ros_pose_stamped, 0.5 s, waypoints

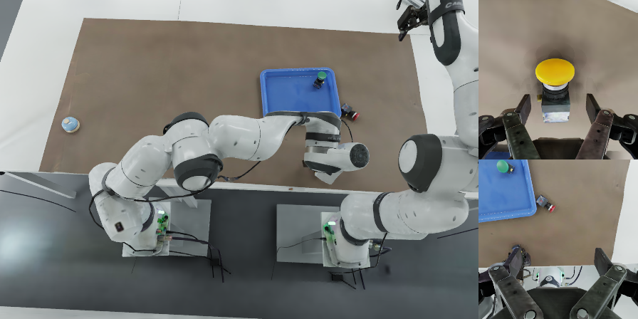R 495 -464 431, -7 -2 -100, -2 -100 2, 88. L 248 -263 22, 28 13 -95, -31 95 4, 71. Camera -152 28 1127, 33 1 -94, 6 -100 1
right_pose: {position: {x: 0.4953, y: -0.4641, z: 0.4315}, orientation: {x: 0.999, y: -0.010, z: -0.035, w: 0.010}}
right_gripper: {position: 0.0884}
left_pose: {position: {x: 0.2476, y: -0.2626, z: 0.0218}, orientation: {x: -0.152, y: 0.976, z: 0.045, w: 0.153}}
left_gripper: {position: 0.0706}

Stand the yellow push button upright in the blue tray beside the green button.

left_pose: {position: {x: 0.2537, y: -0.2618, z: 0.0214}, orientation: {x: -0.155, y: 0.973, z: 0.035, w: 0.170}}
left_gripper: {position: 0.0294}
